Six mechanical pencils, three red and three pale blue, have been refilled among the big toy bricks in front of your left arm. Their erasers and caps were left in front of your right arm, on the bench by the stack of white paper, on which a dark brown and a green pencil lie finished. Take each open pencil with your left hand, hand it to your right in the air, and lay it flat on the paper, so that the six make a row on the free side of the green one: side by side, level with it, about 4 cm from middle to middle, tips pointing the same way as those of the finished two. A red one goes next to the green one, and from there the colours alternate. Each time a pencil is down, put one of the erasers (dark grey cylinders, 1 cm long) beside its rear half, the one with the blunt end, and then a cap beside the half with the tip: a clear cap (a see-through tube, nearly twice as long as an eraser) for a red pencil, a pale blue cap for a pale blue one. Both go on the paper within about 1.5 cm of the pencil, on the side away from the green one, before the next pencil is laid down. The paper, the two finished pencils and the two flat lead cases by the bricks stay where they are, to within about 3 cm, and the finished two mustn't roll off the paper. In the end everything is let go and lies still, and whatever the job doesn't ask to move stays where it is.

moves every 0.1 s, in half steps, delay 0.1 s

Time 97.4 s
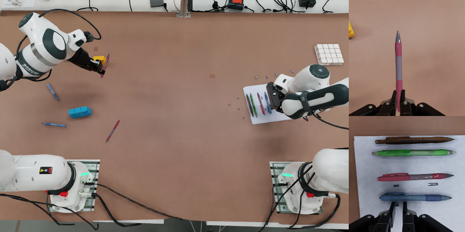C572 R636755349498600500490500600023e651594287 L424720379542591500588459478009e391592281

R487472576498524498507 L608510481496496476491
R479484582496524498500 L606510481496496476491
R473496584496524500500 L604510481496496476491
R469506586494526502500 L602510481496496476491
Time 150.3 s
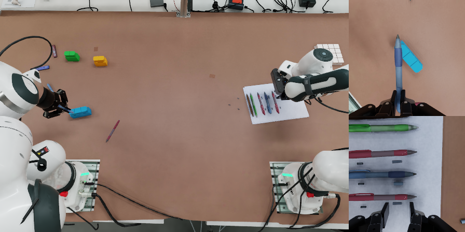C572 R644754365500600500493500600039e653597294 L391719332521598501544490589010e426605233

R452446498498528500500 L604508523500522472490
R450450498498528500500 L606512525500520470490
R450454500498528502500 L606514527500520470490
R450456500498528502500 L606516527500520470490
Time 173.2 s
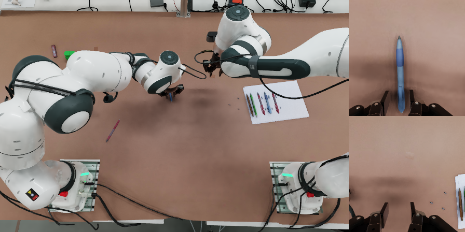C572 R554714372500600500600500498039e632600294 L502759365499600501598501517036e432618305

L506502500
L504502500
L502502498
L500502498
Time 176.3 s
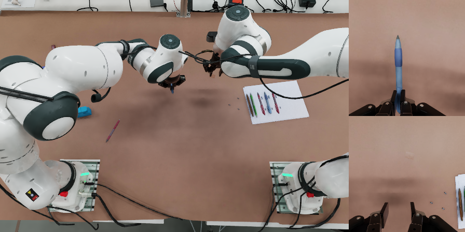C572 R554714372500600500600500498040e632600294 L504737367501600501599499517010e426610298

L468402492496506492490
L462414498496506480490
L454434500498504466490
L446450498498504456490
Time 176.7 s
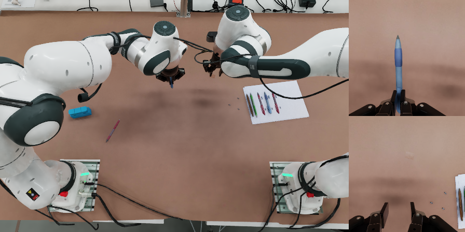C572 R554714372500600500600500498040e632600294 L504724368507600500599493513010e421604294

L440466496500502450490
L434476493502502450490
L442486494504502450490
L452494492504502450490
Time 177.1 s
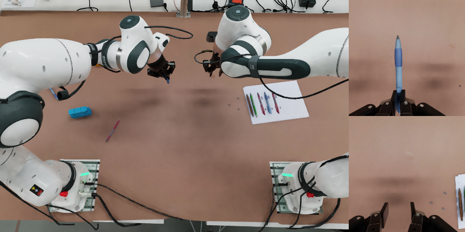C572 R554714372500600500600500498040e632600294 L499719371534594497593466512010e412600292

L480498486504502450490
L502500482504502452490
L520498478504502452490
L530500480504502452490
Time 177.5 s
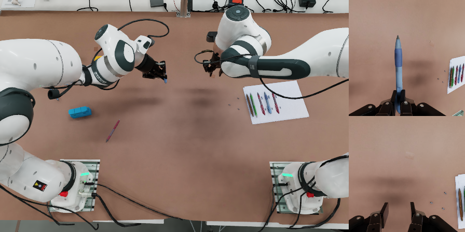C572 R554714372500600500600500498040e632600294 L498719371560580498580440511010e408599292

L534504480502502450490
L534508482500504450490
L534510484500504448490
L536508486500504448490
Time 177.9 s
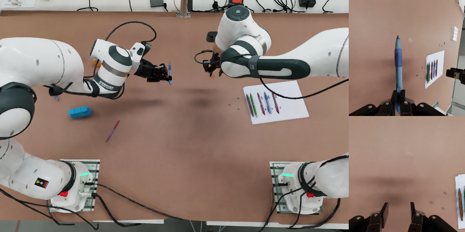C572 R554714372500600500600500498040e632600294 L504719369579561500561421509010e407600296

L538506486500504446490
L540506484498502446490
L542504486498502444490
L544504488498502444490
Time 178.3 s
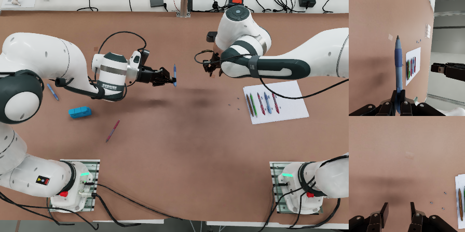C572 R554714372500600500600500498040e632600294 L509720368593537499537407507010e407605305

L546502490500502444490
L546502492500502442490
L562504490500502456490
L574506489500500470490
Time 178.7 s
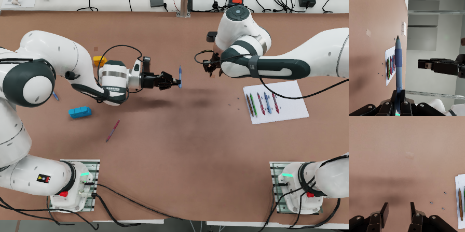C572 R554714372500600500600500498040e632600294 L515721366599511498511401505010e407614316

L590504487502500482490
L602498481504502490490
L606496479506502494490
L606500479
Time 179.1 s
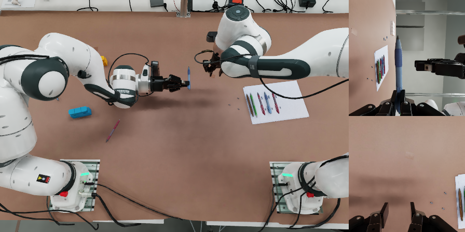C572 R554714372500600500600500498040e632600294 L527723365600500499500400502010e411623322

L602504481504502500490
L592506485
L572506489
L560504492
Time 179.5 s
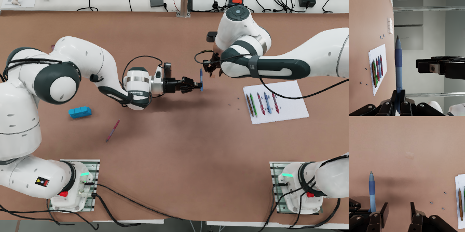C572 R554714372500600500600500498040e632600294 L541723363600500499500400499010e417627323

L550502494
L544502494
L536500494
L532500492
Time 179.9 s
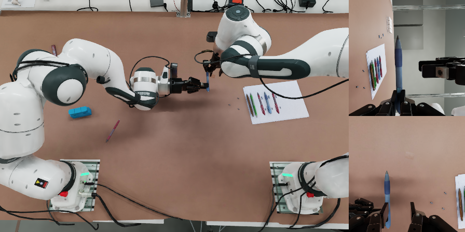C572 R554714372500600500600500498040e632600294 L548724363600500499500400499010e421630323

L528498492
L528498490
L524498490
L524498490
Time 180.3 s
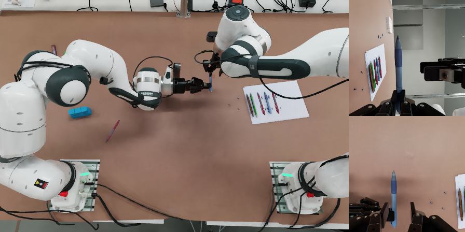C572 R554714372500600500600500498040e632600294 L551724363600500499500400499010e422631323

L524498490
L520496492
L516496492
L512496492
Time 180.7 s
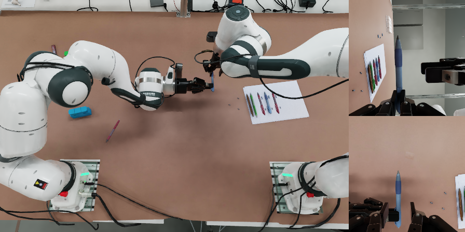C572 R554714372500600500600500498040e632600294 L554724363600500499500400498010e424632323

L508496492
L508496490
L506496492
L504496496
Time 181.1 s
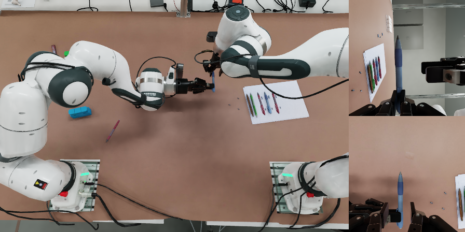C572 R554714372500600500600500498040e632600294 L555724362600500498500400499010e424632323

hold
L496498504
L496500504
L496500502
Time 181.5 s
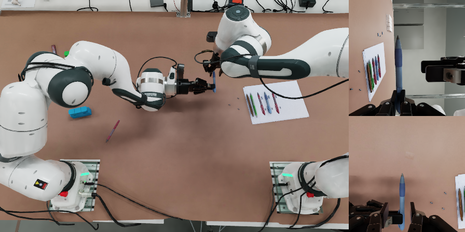C572 R554714372500600500600500498040e632600294 L555724362600500498500400500010e424632323

hold
hold
L500500496
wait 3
R502516500
R502530500
R502530500
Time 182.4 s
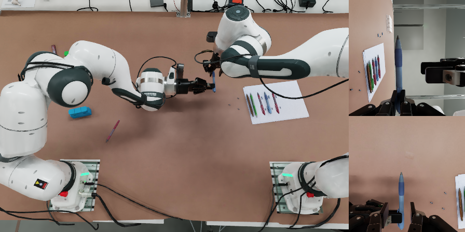C572 R554715372500600500600500498040e631600295 L555724362600500499500400500010e423632324

R502536502
R502536504
R504530504
R504528504
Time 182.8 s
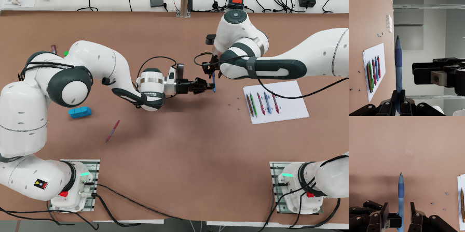C572 R554719372501600498600499498040e631601297 L555724362600500499500400500010e423632324

R504526502
R504518502
R504516500
R504516500
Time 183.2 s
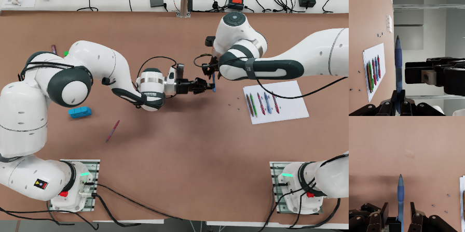C572 R554722372500600498600500498040e631602298 L555724362600500499500400500010e423632324

R504514500
R504514500
R504514502
R504512502
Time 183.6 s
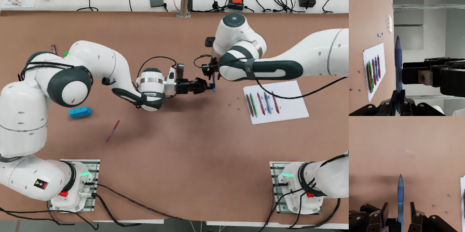C572 R554723372500600498600500498040e630602298 L555724362600500499500400500010e423632324

R504510502
R504510500
R504510500
R504508500
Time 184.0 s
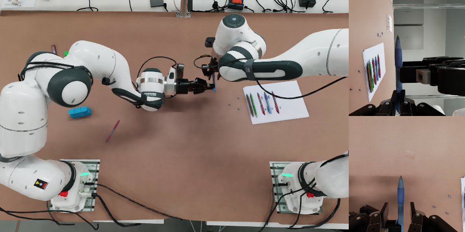C572 R554724373500600499600500498040e630602299 L555724362600500498500400500010e423632324

R504506498
R504502500
hold
R502498500
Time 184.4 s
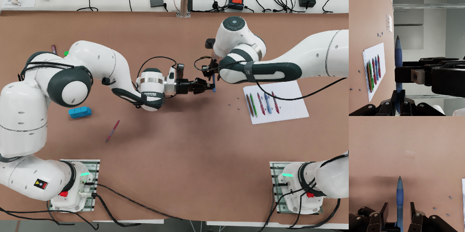C572 R555725373500600500600500498040e630602299 L555724362600500498500400500010e423632324

hold
R502498500
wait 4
R502498498500500500460
R502498498500500500460
R502500498500500500461
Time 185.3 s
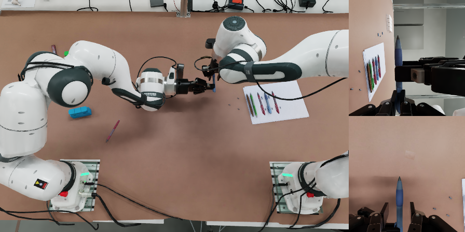C572 R555725373500600500600500498030e630602299 L555724362600500498500400500010e423632324

R502500498500500500479
R502498498500500500490
R502498498500500500490
R502498498500500500490
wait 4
L498500500500500500526
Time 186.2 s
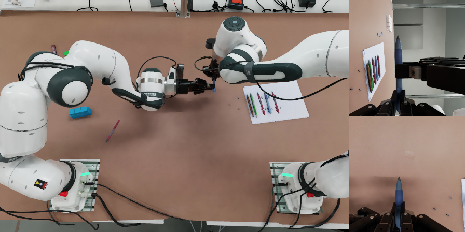C572 R555725373500600500600500498010e630602298 L555724362600500498500400500010e423632324

L498500500500500502526
L498500500500500502526
L500500500500500502517
hold
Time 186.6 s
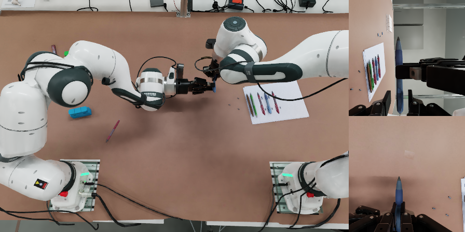C572 R555725372500600500600500498010e630602298 L555724362600500498500400500034e423632324

hold
hold
hold
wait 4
R518502500 L478500498
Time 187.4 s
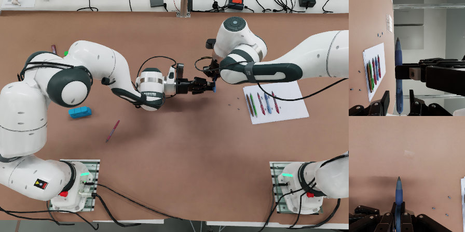C572 R555725372500600500600500498010e630602298 L555724362600500498500400500036e423632323

R540502500 L456500498
R568506497 L428500497
R588508493 L408494499
R598510485500494502490 L406490497516500504500
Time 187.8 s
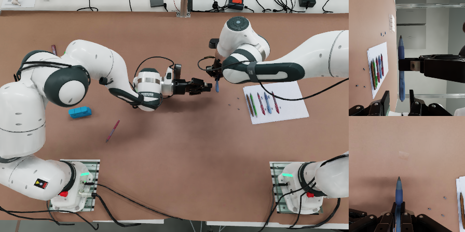C572 R560726373501600500600499497010e632601297 L550725362600503498503400500036e422630323

R600512481500492504490 L414488495532502510500
R598512475500492504490 L426484489546504516500
R596514475500492504490 L434482485552504518500
R594516475500492504490 L438486484554506522500
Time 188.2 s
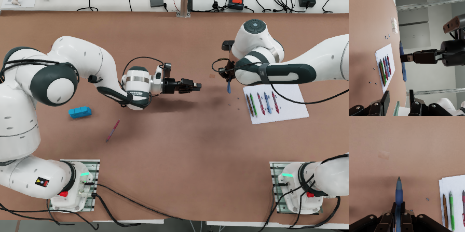C572 R575728372501600500600499498010e636598293 L538725362600509498509401487036e417623320

R594518475500492504490 L438488482554508522500
R592518475500492502490 L438492482554510524500
R592518477500492502490 L440492482554512524500
R590518477500492504490 L442492480554514524500
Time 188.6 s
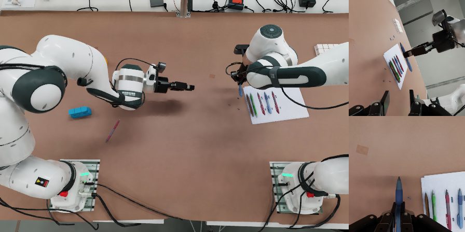C572 R590732370501600499600499501010e639595288 L529724360597522498520410462036e414614312

R590518479500492504490 L444492478554516522500
R592516479502492504490 L444490476552520522500
R592516479502492502490 L444490476552520522500
R592516479502492502490 L446490478550522522500
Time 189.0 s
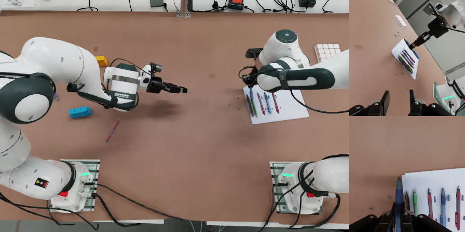C572 R604735368501600499600499503010e642594285 L520724357593536498527425440036e412606304

R590516477502494504490 L446490476550524522500
R590516479502494504490 L448488474550526522500
R590516479502492504490 L448488474548526522500
R590516481502492502490 L448488474548528522500
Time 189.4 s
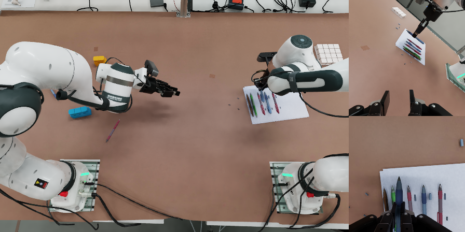C572 R618739365501600499600499505010e645593283 L511724355588548498529446421036e409601296

R590516481502492502490 L448488474546530522500
R590516481502492502490 L450488474546532522500
R590516481502492502490 L450488474544534520500
R590518481502492502490 L450488474544536520500
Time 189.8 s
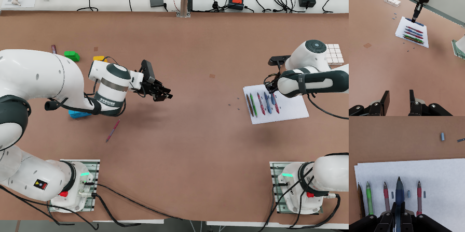C572 R632742363501600499600499507010e647592282 L502724351580560499523468408036e407597288

R590520483502492502490 L450488474542538520500
R584524483502492502490 L450488474540538522500
R576528485502492502490 L456488476536536520500
R556526488500494502490 L468488478528528514500
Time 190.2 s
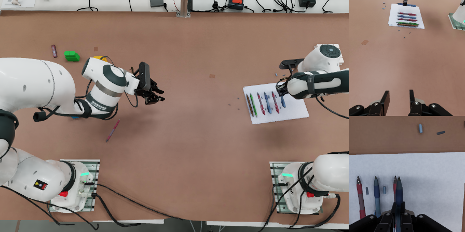C572 R646745360501600500600499509010e650592283 L493723349571570499509489401036e404594281

R534536494500494502490 L474490480524528512500
R518542498500494502490 L476492480522528510500
R508546502500492502490 L482494484518524508500
R506548502500492502490 L484494486518524508500
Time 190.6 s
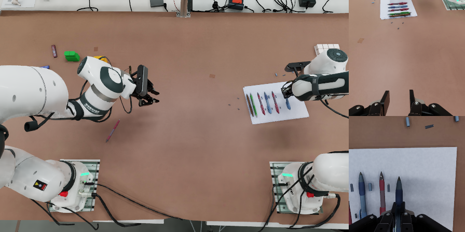C572 R651748359501600500600499509010e651593284 L488722347565576499498501400036e402592275

R506546504498492502490 L486494486516522508500
R506540504498494500490 L490494488514520506500
R508534506498494500490 L494492488512518504500
R506532508500494500490 L494492488512518504500
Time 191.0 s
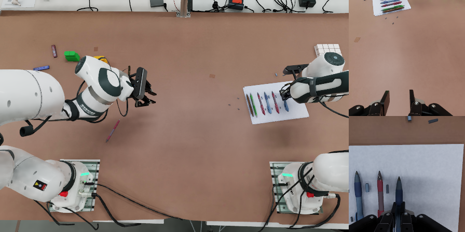C572 R651752358500600500600500510010e652594288 L484722345561579500490508401036e400592272

R506528510 L496494488510516504500
R506526510500494500490 L498494488508514504500
R506524510500494500490 L502494490506512502500
R506522510500494500490 L506494492504510500500
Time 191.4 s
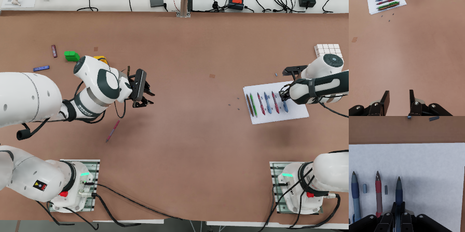C572 R652754358499600500600501510010e653595290 L482722345559581500485511402036e400591270

R504520510500494498490 L508494494502508498500
R504520510500494498490 L510494494502508498500
R504518510 L510496494502508498500
R502518510 L510494494502506498500
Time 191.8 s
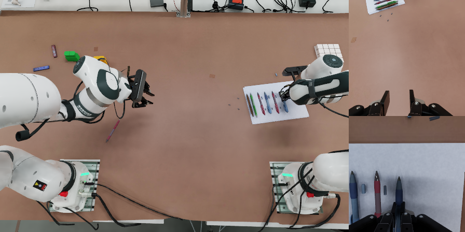C572 R652755358500600500599500511010e653595291 L482722344558581500483512402036e399591270

R500518510 L508496496
R500518510 L506496498
R500518510 L504496500
R500514508 L504498500
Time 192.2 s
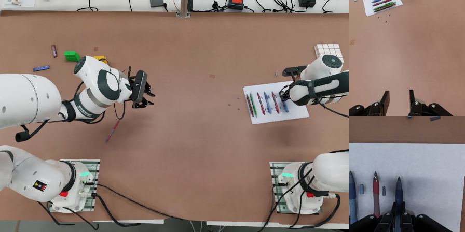C572 R652756358500600500599500512010e653596292 L483722344558581500481513403036e399591270

R498510506 L504498502
R498504504
hold
R500496498 L502498502
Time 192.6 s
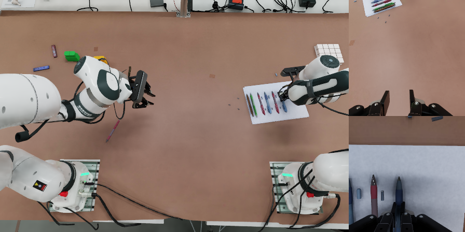C572 R652758359500600500599500512010e653597295 L483722344559581499481513403036e399591270

R500496496
R500496496
R500496496
R500496496
R502496496
R502496496
R502496496
R500496496
R500496496
R500496496
R500496496
R500496496500500500514
R500496498500500500510
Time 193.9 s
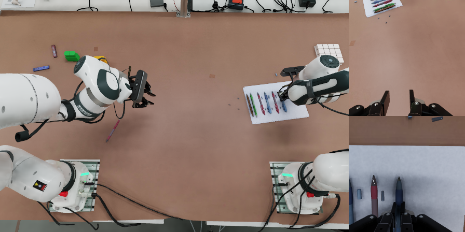C572 R652758359500600500599500512010e653597295 L483721344559581499481513403036e399591270

R500496498500500500510
hold
hold
hold
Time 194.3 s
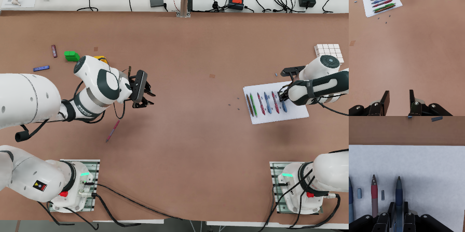C572 R652758359500600500599500512020e653597294 L483721344559581499481513403036e399591270

hold
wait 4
R500480500 L490500498504508504500
R500458500 L480500494510514510500
R474452498500506502518 L464498488516526516500
